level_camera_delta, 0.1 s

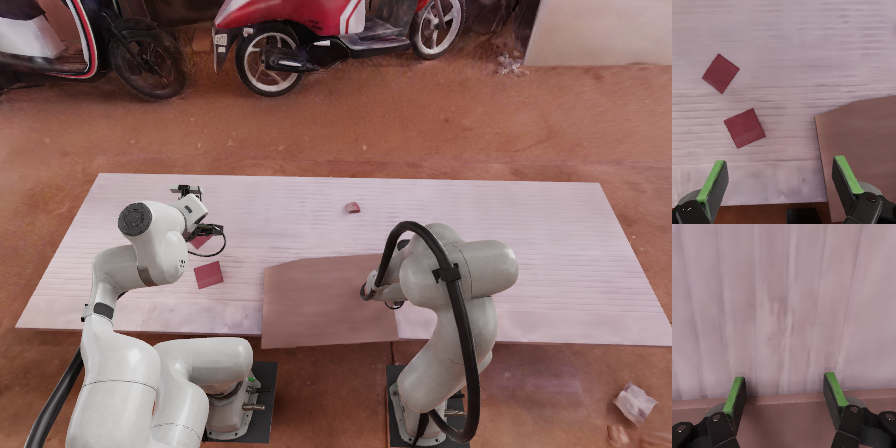R 228 1246 526, 2 100 -1, 6 -1 -100, 72. L -386 862 555, 1 88 48, 100 -1 -2, 91. Camera 1254, 0 83 56, 100 0 0

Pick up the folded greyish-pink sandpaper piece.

R510471502500498502500
